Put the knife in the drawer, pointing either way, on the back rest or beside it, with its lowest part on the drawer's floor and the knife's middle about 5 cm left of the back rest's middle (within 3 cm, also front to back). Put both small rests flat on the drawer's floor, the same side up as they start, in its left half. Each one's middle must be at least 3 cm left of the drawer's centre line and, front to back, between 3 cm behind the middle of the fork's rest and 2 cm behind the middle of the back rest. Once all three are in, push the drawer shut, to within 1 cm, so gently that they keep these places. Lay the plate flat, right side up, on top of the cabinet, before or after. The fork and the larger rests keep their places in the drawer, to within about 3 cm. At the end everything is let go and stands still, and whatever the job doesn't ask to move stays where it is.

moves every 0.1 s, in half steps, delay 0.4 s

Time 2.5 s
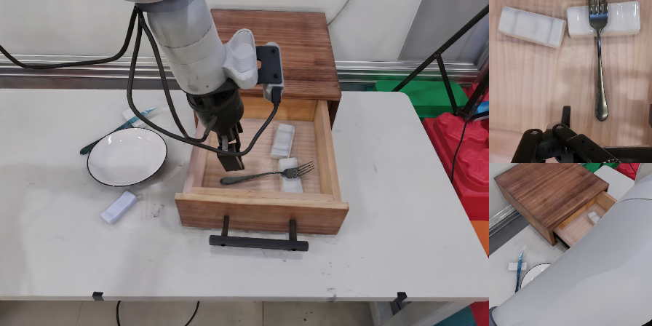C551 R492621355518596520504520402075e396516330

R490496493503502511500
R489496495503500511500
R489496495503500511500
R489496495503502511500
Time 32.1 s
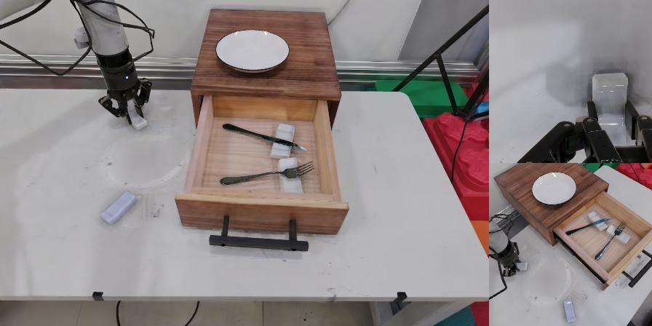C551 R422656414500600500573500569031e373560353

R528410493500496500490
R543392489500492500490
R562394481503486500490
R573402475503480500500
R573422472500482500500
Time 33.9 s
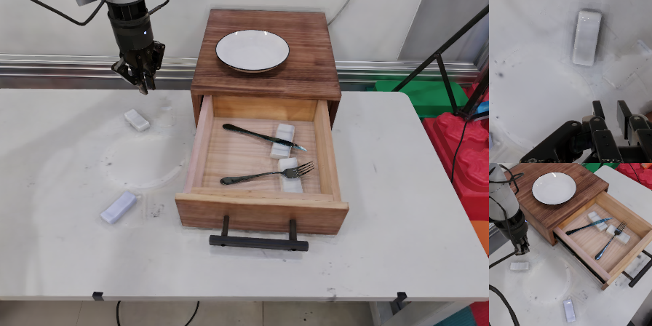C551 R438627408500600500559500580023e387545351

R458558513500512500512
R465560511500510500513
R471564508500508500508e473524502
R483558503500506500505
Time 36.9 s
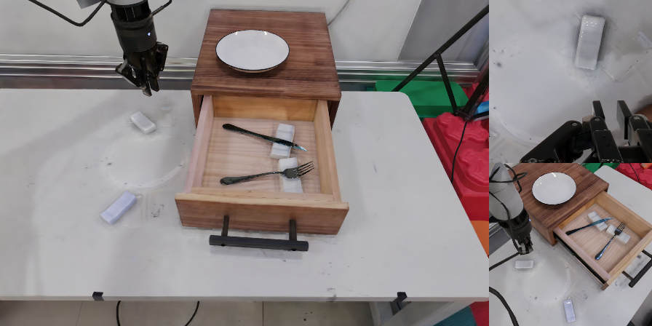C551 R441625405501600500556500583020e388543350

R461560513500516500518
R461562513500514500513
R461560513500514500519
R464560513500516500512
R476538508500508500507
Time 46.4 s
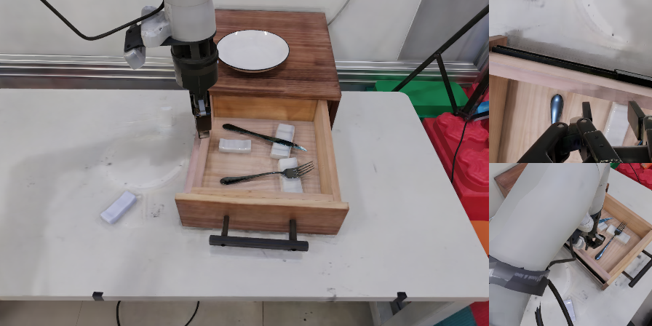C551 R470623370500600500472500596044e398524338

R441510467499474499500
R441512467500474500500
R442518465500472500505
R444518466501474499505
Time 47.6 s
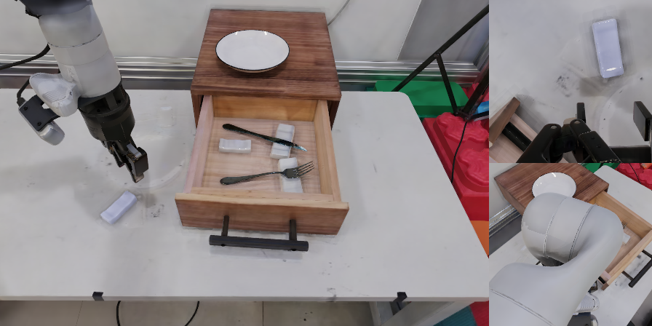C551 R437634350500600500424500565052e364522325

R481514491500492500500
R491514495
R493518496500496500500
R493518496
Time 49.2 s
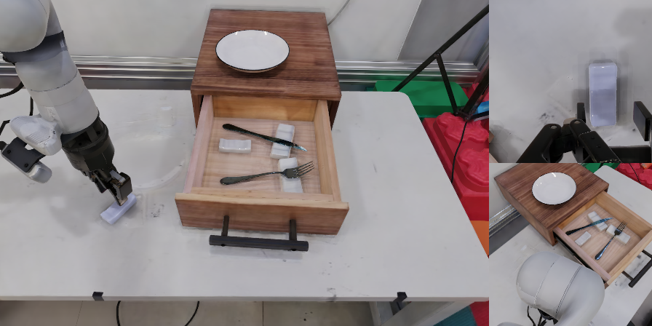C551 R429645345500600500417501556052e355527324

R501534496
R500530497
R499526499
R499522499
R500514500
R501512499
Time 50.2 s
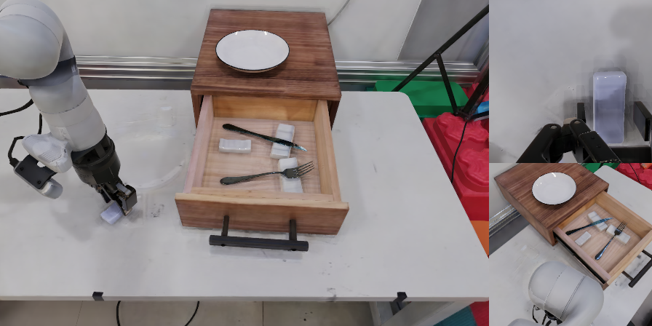C551 R429654345500600501416500555052e357529327

R500500500500500500460
R500500500500500500460
R500500500500500500470
R500500500500500500470
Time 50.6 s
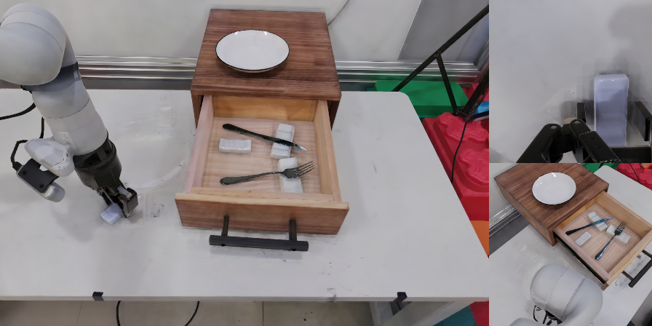C551 R429656345500600500416500555035e357529328

R500500500500500500470
R500492500
R500486500
R501488501
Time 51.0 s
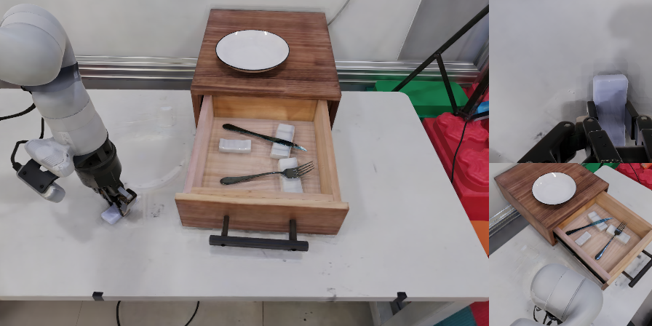C551 R429656345500600500416500555031e357529328

R501494501
hold
hold
hold
hold
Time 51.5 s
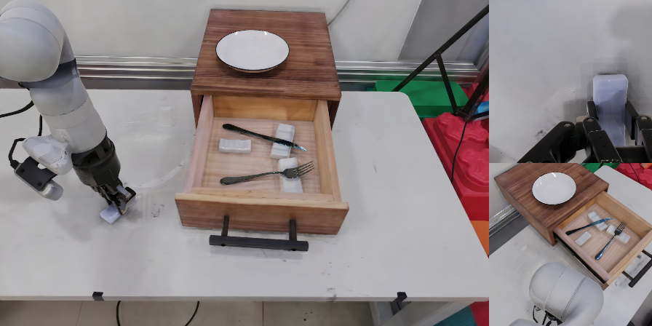C551 R429654344500600500416500555031e357528327

R507474504500502500490
R513450507
R536424514501514499490
R552412518500524500490
R563414523500530500490
R566424523500534500490
R567438522500534500490
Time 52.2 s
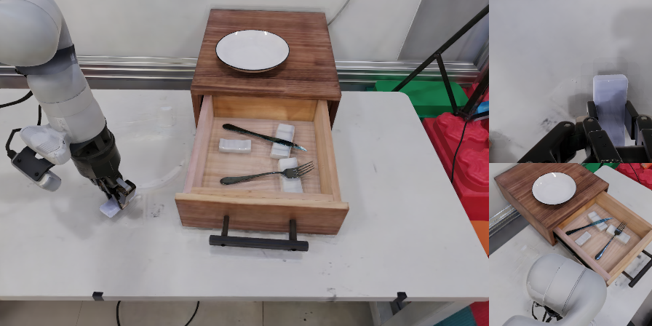C551 R432646345500600500419500559031e360526326

R566446520501534501490
R559458519501530501490
R557466518500528500490e555504527
R557474521499528501490e555510529
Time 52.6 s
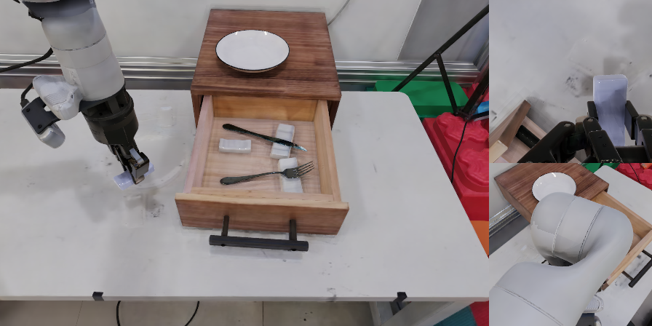C551 R445629350501600500436501576031e369521327

R559478522499528501490
R560484521499528501490
R562486522500528500490
R563494523500528500490
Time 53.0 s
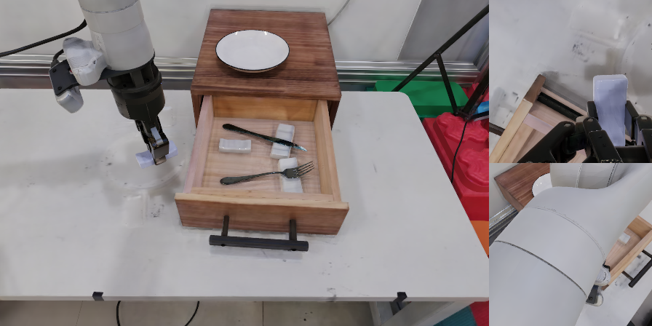C551 R457621355501600500454500589031e381520331

R563500523500526500490
R562508525499526501490
R562514525500526503490
R557526524500524503490
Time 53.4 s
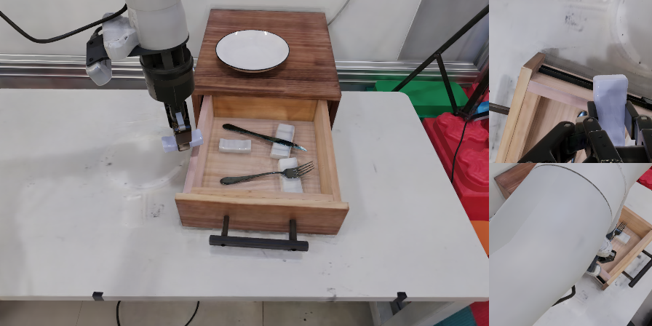C551 R469617360501600500474500596031e393522335

R554536521499522501490
R543550521500518500490
R535558519500516500490
R523564513499512501490
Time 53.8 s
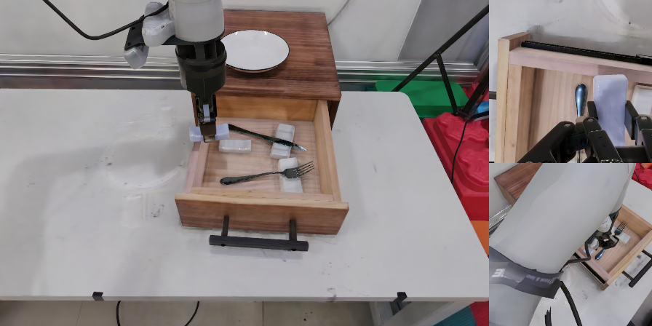C551 R481619365500600501492500600031e405526340

R517568511499506501490
R509544505e506530520
R500540503e499526518
R500540503
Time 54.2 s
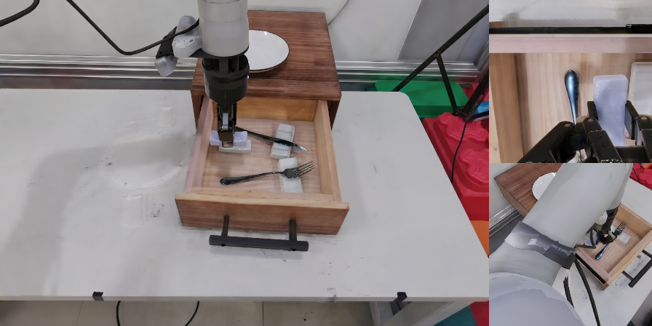C551 R489629369500600500504500600031e413531344

R499544504
R499528501500502500490
R499522501
R497522503
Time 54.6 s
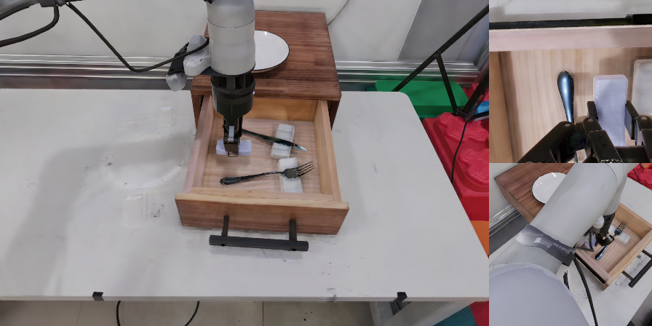C551 R490638370500600500505500600031e414536347

R497522503
R499520501
R499516501
R499516501
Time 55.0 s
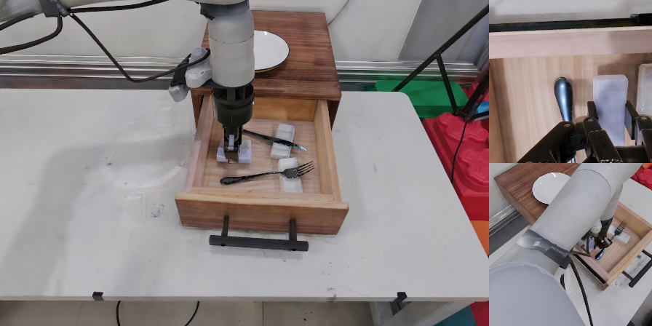C551 R490643371500600500506500600031e414539348

R497514503
R499514501
R497510500
R497506500
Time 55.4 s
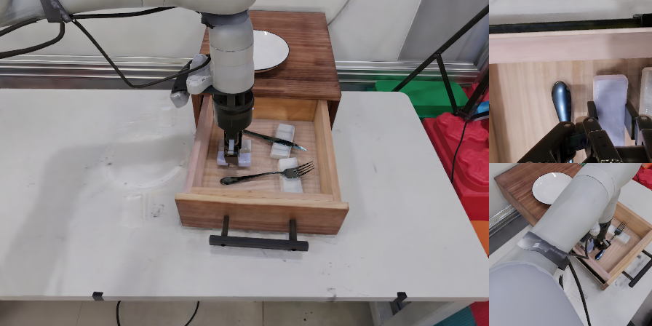C551 R490646371500600500506500600031e414540349

R499504501
hold
hold
hold
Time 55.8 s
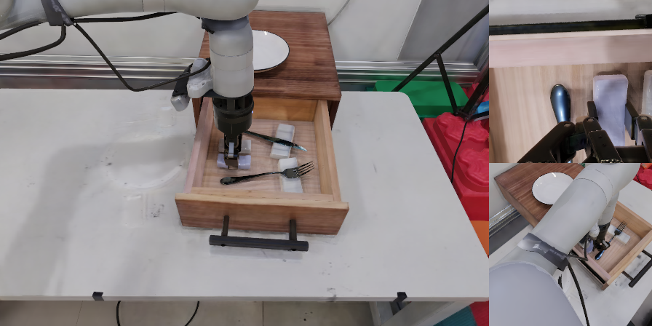C551 R490648371500600500506500600031e414541350

hold
R500500500500500500514
R500500500500500500509
R500500500500500500507
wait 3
R499472499
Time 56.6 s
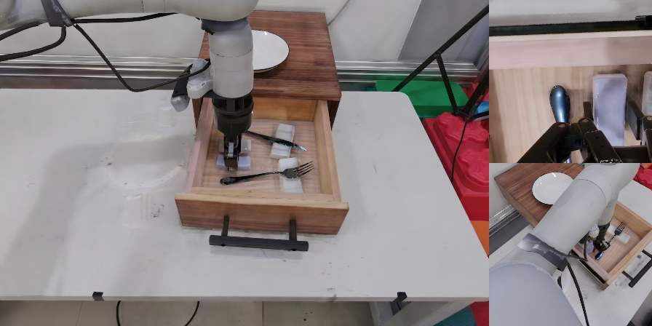C551 R490648371500600500506500600039e414541350

R500442497503500500500
R505412477513500498495
R507398454518500498495
R508404436524502498491
R508418433525502499493
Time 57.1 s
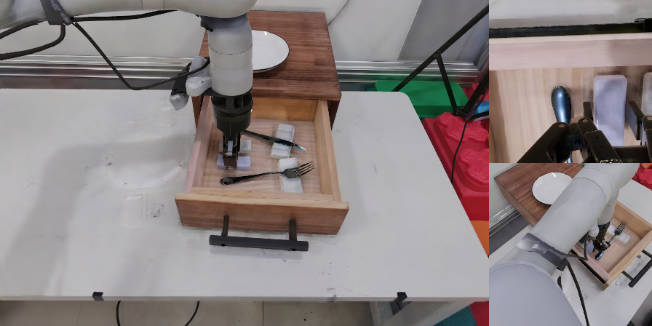C551 R489643371500600501505499600039e413538347

R508440433524504501490
R508454439523502499494
R508468436521502498491e507450446
R509474435521504498493e514452444
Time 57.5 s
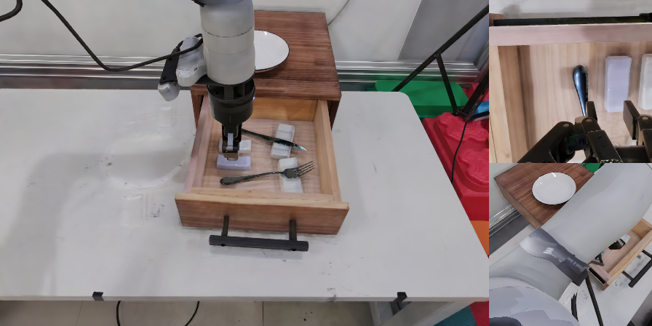C551 R490626359501599515504485599029e411524338

R512488432521504501490
R513498433521502501493
R515510434521502501492
R513518436518504501495
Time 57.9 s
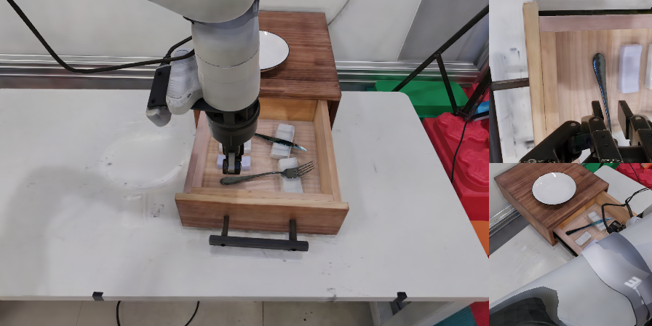C551 R492620346502596529504471596019e413512326

R509512462511504502500
R508518471510502501500
R508526471511500500500
R506528467510504501500
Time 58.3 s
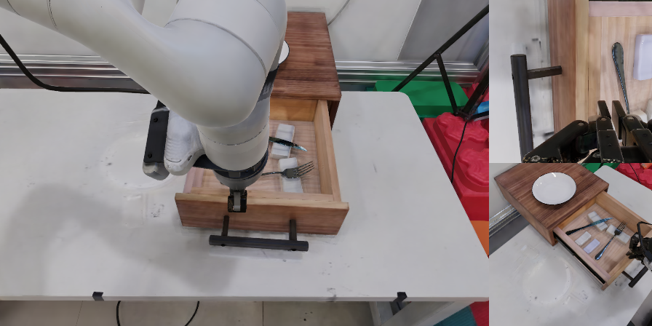C551 R495621333503591542504458591007e420504314

R505516483507502501500e528498482
R503516494504500501494
R501522499501502501494
R501522499
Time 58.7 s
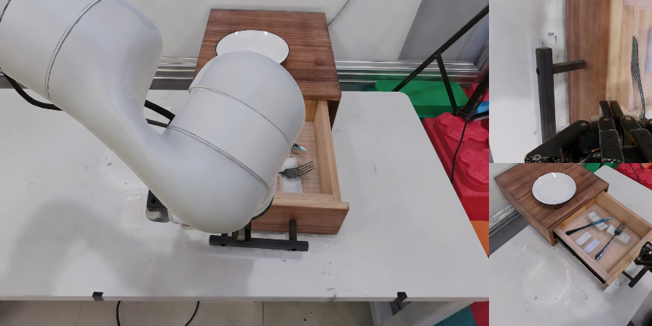C551 R496626327503588548504452588006e428502307

R500518500
R500516500
R500514500
R500514500
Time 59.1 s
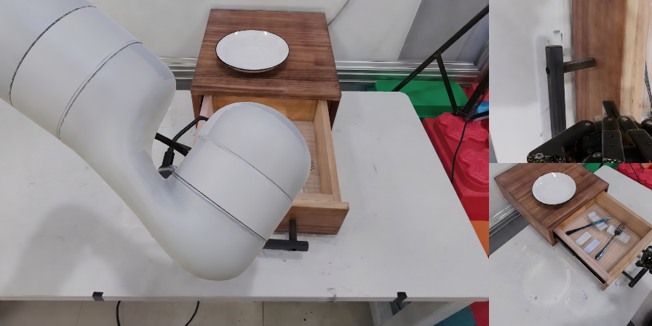C551 R497629327503587549505451587000e432502305

R500514500503500500500
R500510500
R499506499
R500502500
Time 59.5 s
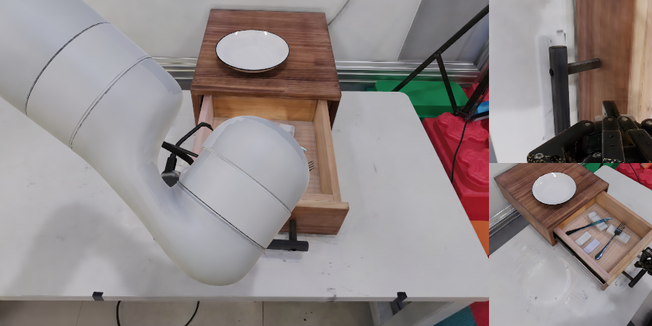C551 R497632327503587549505451587000e433503305

hold
hold
hold
R500500508
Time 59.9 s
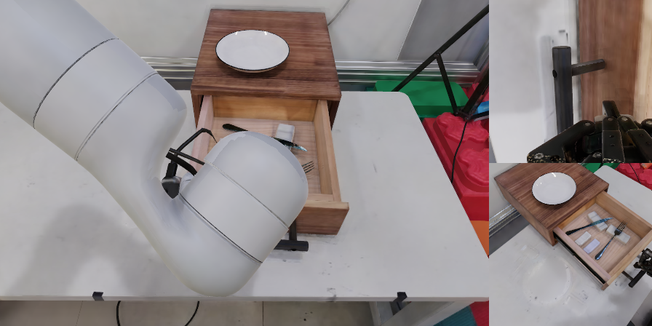C551 R497633327503587550505450586000e435503305

R501500520
R502500527
R502500530
R503500541
R502498548
R501498561
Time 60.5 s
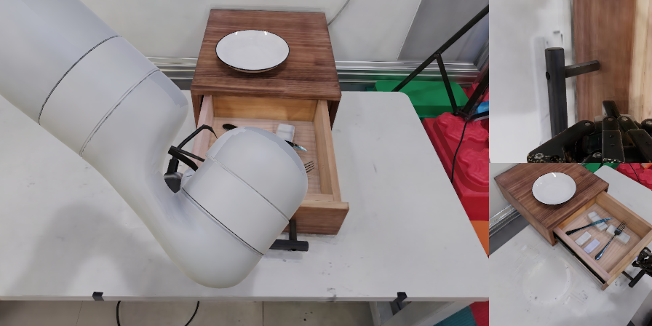C551 R497633330503586550505450586000e434504307

R502500568
R502500574
R502500574
R502500574
